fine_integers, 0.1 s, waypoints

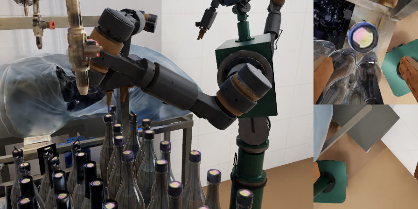R 327 -492 448, 37 3 -93, 2 -100 -2, 72. L 448 285 307, 24 -12 -96, -43 -90 1, 51. Base. Head 34 40. Camera -1 1135 606, 32 -89 -31, -94 -34 0
32669,-49239,44841,-30615,-253,-5899,7191,44771,28465,30677,29730,-6791,4012,5088,0,0,0,5984,6993

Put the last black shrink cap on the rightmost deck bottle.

32642,-49247,44794,-30602,-239,-5872,7191,46067,28087,31266,29750,-6920,3752,5106,-1,-2,-6,5964,6990
